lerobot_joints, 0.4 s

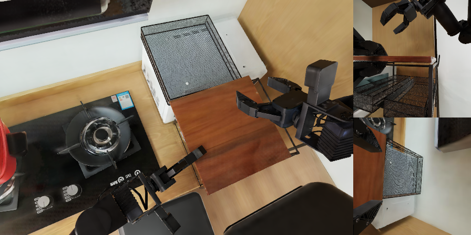R joints 6 -52 -27 -154 -125 59 -72, 377 -232 405, 80 12 -59, 15 -99 0, 103. L joints 3 44 -40 -120 -69 -24 10, 264 -82 267, 30 -95 2, 4 -1 -100, 10. Camera 183 124 906, 29 -25 -92, -32 -94 15
{"right_j1.pos": 6.3, "right_j2.pos": -51.5, "right_j3.pos": -27.1, "right_j4.pos": -153.8, "right_j5.pos": -125.0, "right_j6.pos": 59.2, "right_j7.pos": -72.1, "right_grip.pos": 100, "left_j1.pos": 2.8, "left_j2.pos": 44.2, "left_j3.pos": -40.3, "left_j4.pos": -120.1, "left_j5.pos": -69.2, "left_j6.pos": -23.9, "left_j7.pos": 9.6, "left_grip.pos": 10}

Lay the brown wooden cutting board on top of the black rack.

{"right_j1.pos": 6.3, "right_j2.pos": -51.5, "right_j3.pos": -27.1, "right_j4.pos": -153.8, "right_j5.pos": -125.0, "right_j6.pos": 59.2, "right_j7.pos": -72.1, "right_grip.pos": 100, "left_j1.pos": 2.7, "left_j2.pos": 43.8, "left_j3.pos": -41.1, "left_j4.pos": -119.2, "left_j5.pos": -70.3, "left_j6.pos": -24.0, "left_j7.pos": 9.7, "left_grip.pos": 29}
